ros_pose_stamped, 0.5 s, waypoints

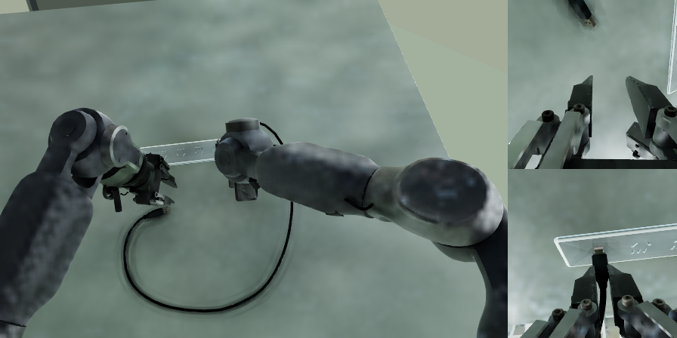R 787 19 32, 68 0 -73, -1 100 0, 13. L 632 160 92, 27 -29 -92, 91 -25 34, 30. Camera 94 71 898, 58 -8 -81, -13 -99 0
right_pose: {position: {x: 0.7871, y: 0.0195, z: 0.0322}, orientation: {x: -0.004, y: 0.931, z: -0.001, w: 0.364}}
right_gripper: {position: 0.0131}
left_pose: {position: {x: 0.6315, y: 0.1601, z: 0.0922}, orientation: {x: 0.791, y: 0.578, z: 0.023, w: 0.198}}
left_gripper: {position: 0.0300}

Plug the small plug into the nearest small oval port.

right_pose: {position: {x: 0.7849, y: 0.0182, z: 0.0234}, orientation: {x: 0.000, y: 0.933, z: 0.002, w: 0.360}}
right_gripper: {position: 0.0000}
left_pose: {position: {x: 0.6312, y: 0.1600, z: 0.0919}, orientation: {x: 0.792, y: 0.577, z: 0.023, w: 0.199}}
left_gripper: {position: 0.0303}
